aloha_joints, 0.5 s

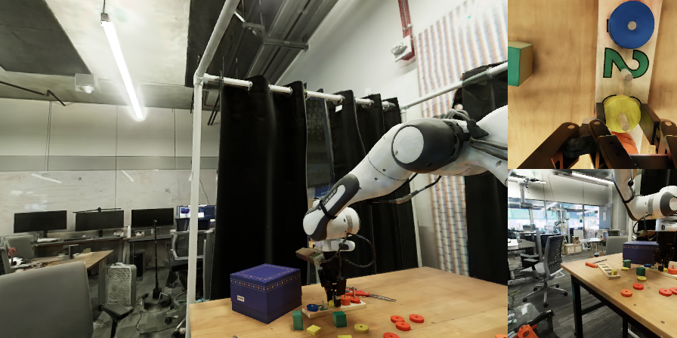R joints -12 33 6 -93 -5 126 93, 680 -90 28, -1 0 -100, 99 -13 -1, 35. Camera -44 499 369, 91 -40 14, -40 -92 -5
[-0.213, 0.580, 0.100, -1.625, -0.089, 2.193, 1.621, 0.41]

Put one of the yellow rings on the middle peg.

[-0.217, 0.584, 0.102, -1.617, -0.082, 2.197, 1.615, 0.63]
